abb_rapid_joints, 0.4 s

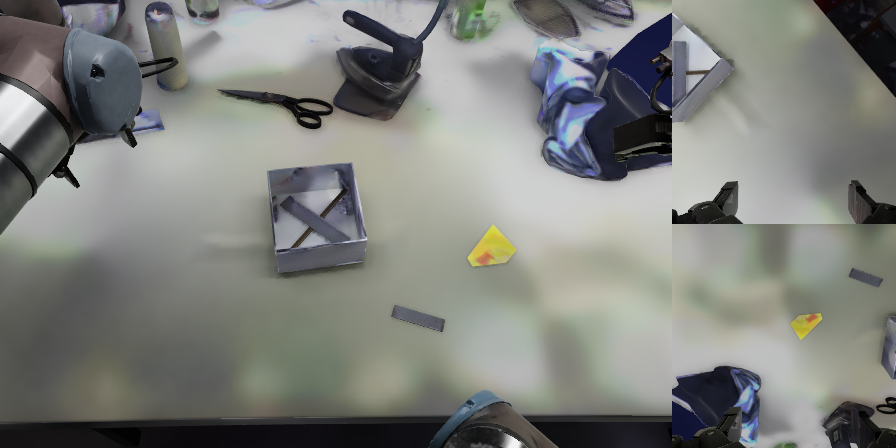R joints 45 -127 110 -95 -71 -40, 373 -360 425, 49 -2 -87, 1 100 -2, 87. L joints 74 -98 101 -92 -90 -66, 450 312 302, 0 0 -100, -77 64 1, 87. Camera -1 6 856, 54 -2 -84, -1 -100 2
T_ROB_R: MoveAbsJ [45.3,-127.4,110.4,-95.0,-70.5,-40.2], vmax, fine, tool0;
T_ROB_R: g_MoveTo 87.1;
T_ROB_L: MoveAbsJ [74.1,-98.0,101.0,-92.3,-90.4,-65.6], vmax, fine, tool0;
T_ROB_L: g_MoveTo 87.4;

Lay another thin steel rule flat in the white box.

T_ROB_L: MoveAbsJ [74.4,-98.3,100.7,-91.8,-90.2,-65.3], vmax, fine, tool0;
T_ROB_L: g_MoveTo 87.3;
